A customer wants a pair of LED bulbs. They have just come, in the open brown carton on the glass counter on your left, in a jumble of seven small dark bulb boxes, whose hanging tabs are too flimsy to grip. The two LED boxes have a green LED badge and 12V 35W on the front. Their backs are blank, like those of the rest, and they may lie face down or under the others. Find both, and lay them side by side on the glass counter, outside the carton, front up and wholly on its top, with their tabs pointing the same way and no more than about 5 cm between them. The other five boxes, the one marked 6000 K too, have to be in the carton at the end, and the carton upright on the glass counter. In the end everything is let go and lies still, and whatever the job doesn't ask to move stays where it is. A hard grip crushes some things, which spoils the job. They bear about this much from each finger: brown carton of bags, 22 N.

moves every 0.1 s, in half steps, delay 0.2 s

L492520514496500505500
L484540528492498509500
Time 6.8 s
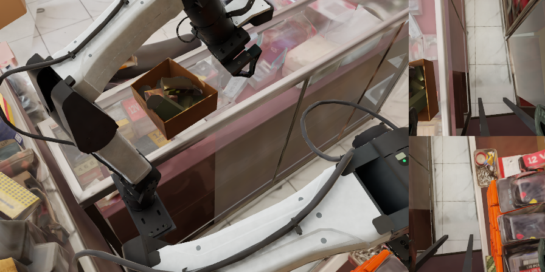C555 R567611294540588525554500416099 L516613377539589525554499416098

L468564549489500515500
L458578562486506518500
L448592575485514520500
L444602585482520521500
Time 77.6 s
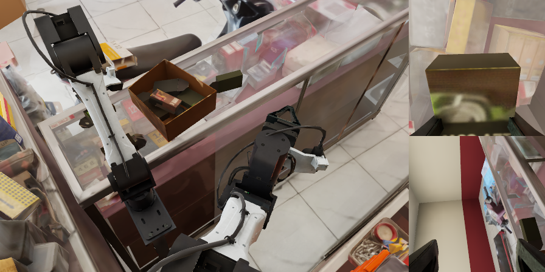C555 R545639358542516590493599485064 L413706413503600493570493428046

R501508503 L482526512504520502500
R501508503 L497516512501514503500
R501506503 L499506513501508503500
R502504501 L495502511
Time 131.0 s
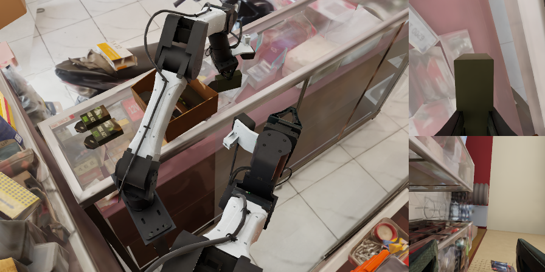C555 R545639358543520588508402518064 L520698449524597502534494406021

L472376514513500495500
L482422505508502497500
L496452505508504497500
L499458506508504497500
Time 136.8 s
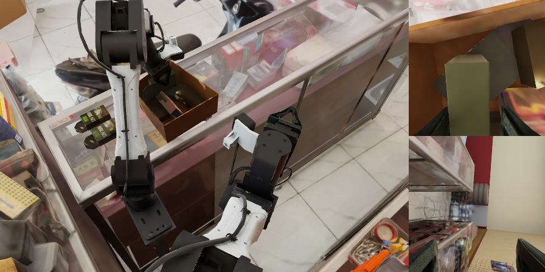C555 R545639358543520588508402518064 L465698443522597510557495418042

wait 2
L493474510504498500500
L488452517508498501500
L483428514508496501500
L477410507508496501500
L474388504510498502500
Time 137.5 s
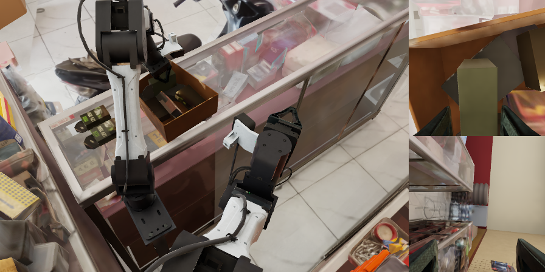C555 R545639358543520588508402518064 L465695445522597511557496418042

L469370506514498502500
L474388500511498500500
L481418489504500500500
L492458483500502500500
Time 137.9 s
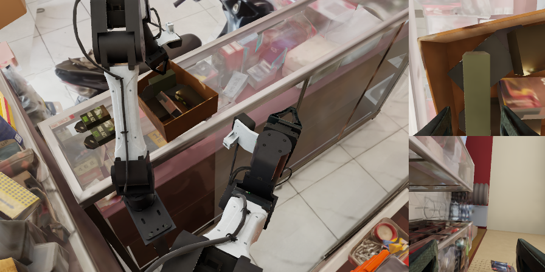C555 R545639358543520588508402518064 L463682444522597512558497419042

L497480486500502500500
L498482490
L497482488
L497480488
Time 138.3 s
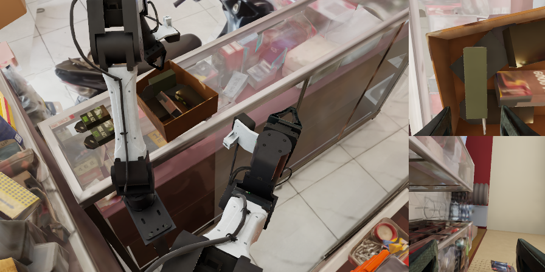C555 R545639358543520588508402518064 L463680443522597510558495418042

L497482488
L497482488
L497480488
L496482489
L496486489
L497494492
L497502492
L498504495
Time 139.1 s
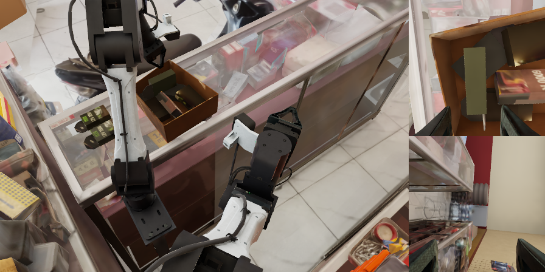C555 R545639358543520588508402518064 L463678443522597512557497418042

L497500497
hold
hold
hold
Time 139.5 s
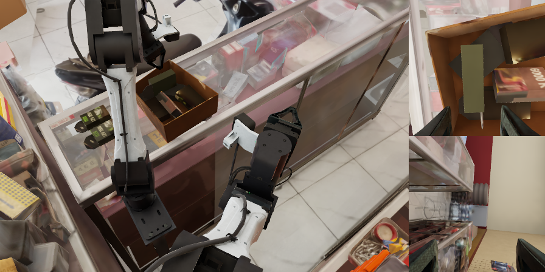C555 R545639358543520588508402518064 L462678442522597511557496418042

hold
hold
hold
hold
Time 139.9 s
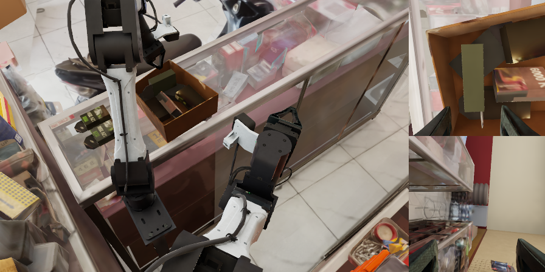C555 R545639358543520588508402518064 L462678442522597511557496418042

hold
hold
hold
hold
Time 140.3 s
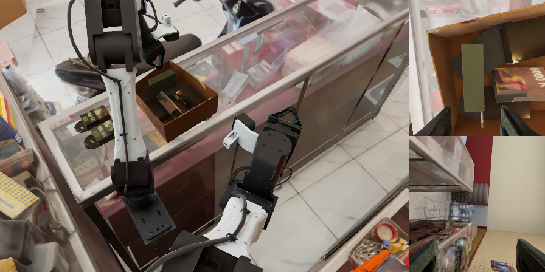C555 R545639358543520588508402518064 L462678442522597511557496418042

hold
hold
hold
hold
